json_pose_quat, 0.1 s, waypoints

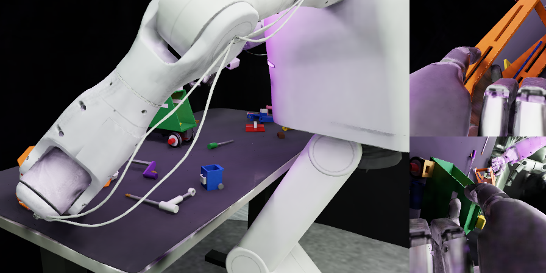R 484 -113 182, -49 69 -53, -82 -15 56, 14, tips -36 -84 196, -33 -102 194, -18 -75 99, 1 -78 91, 19 -87 80. L 415 470 87, 51 -83 21, 34 -3 -94, 24, tips -43 79 196, -41 111 196, -17 75 101, 3 76 93, 21 82 84. Camera -227 922 338, 54 -80 -26, -83 -56 0
{"right": {"position": [0.484, -0.113, 0.182], "rotation": [0.056, -0.586, 0.651, 0.480], "gripper": 0.014, "thumb": [-0.036, -0.084, 0.196], "index": [-0.033, -0.102, 0.194], "middle": [-0.018, -0.075, 0.099], "ring": [0.001, -0.078, 0.091], "little": [0.019, -0.087, 0.080]}, "left": {"position": [0.415, 0.470, 0.087], "rotation": [0.316, -0.085, 0.622, -0.711], "gripper": 0.024, "thumb": [-0.043, 0.079, 0.196], "index": [-0.041, 0.111, 0.196], "middle": [-0.017, 0.075, 0.101], "ring": [0.003, 0.076, 0.093], "little": [0.021, 0.082, 0.084]}}

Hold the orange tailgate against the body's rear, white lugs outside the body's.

{"right": {"position": [0.485, -0.114, 0.182], "rotation": [0.055, -0.587, 0.653, 0.475], "gripper": 0.017, "index": [-0.033, -0.102, 0.193]}, "left": {"position": [0.417, 0.466, 0.088], "rotation": [0.315, -0.077, 0.622, -0.713], "gripper": 0.026, "thumb": [-0.043, 0.080, 0.196], "index": [-0.040, 0.110, 0.196]}}
